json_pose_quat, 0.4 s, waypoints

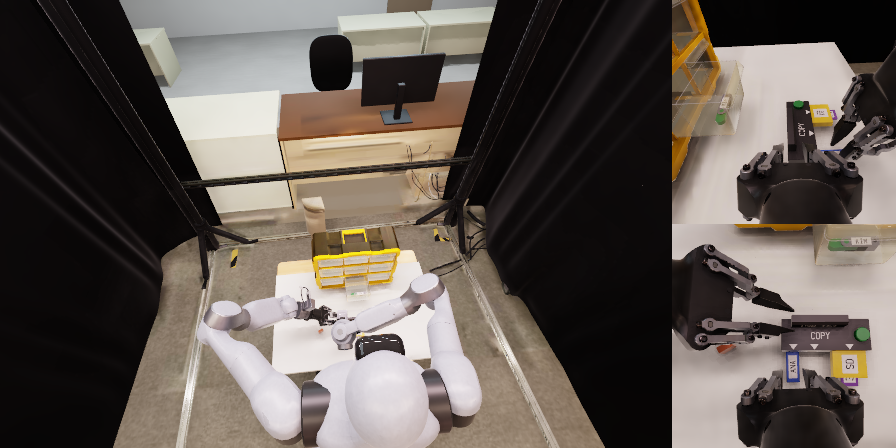R 340 45 31, 26 -1 -97, -1 -100 1, 29. L 409 52 57, -2 -76 -65, -100 3 0, 27. Camera -80 74 1383, 63 -3 -78, -9 -100 -3
{"right": {"position": [0.340, 0.045, 0.031], "rotation": [0.007, 0.991, -0.005, 0.132], "gripper": 0.029}, "left": {"position": [0.409, 0.052, 0.057], "rotation": [0.301, 0.633, -0.650, 0.294], "gripper": 0.027}}

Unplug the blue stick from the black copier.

{"right": {"position": [0.342, 0.045, 0.018], "rotation": [0.008, 0.991, -0.002, 0.132]}, "left": {"position": [0.410, 0.041, 0.047], "rotation": [0.303, 0.635, -0.647, 0.293], "gripper": 0.019}}
